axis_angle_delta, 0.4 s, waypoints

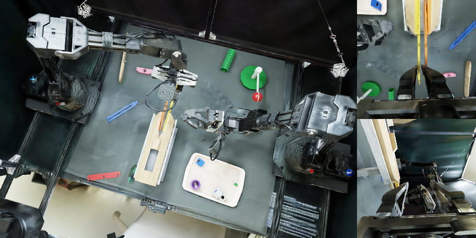R 3 -8 188, -15 96 22, 4 -22 97, 60. L 98 57 128, -24 -1 -97, -1 100 -1, 10. Camera -204 -40 936, 24 7 -97, 26 -97 0

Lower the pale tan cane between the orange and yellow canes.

right position: 0.0 0.0 0.0; rotation: 0.10 -0.93 -0.35 0.1; gripper: 6.1
left position: 0.1 -0.1 1.6; rotation: -0.24 -0.47 -0.85 0.2; gripper: 0.9
